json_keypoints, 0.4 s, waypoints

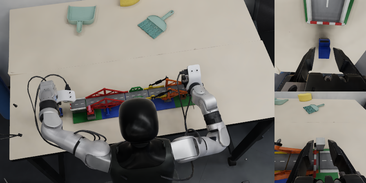R 380 -235 104, 86 7 -50, 8 -100 0, 35. L 298 316 50, -1 0 -100, -99 -10 1, 46. Camera -355 48 1332, 48 -5 -87, -10 -100 0
{"right": {"points": [276.3, -244.3, 164.0, 377.7, -208.1, 104.4, 382.3, -262.5, 104.2]}, "left": {"points": [300.0, 315.7, 170.4, 265.4, 312.3, 50.8, 331.1, 318.9, 49.9]}}

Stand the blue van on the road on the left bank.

{"right": {"points": [262.2, -245.3, 171.0, 363.6, -208.9, 111.5, 368.3, -263.9, 111.3]}, "left": {"points": [299.8, 317.1, 148.9, 265.7, 312.6, 29.2, 332.2, 319.6, 28.6]}}
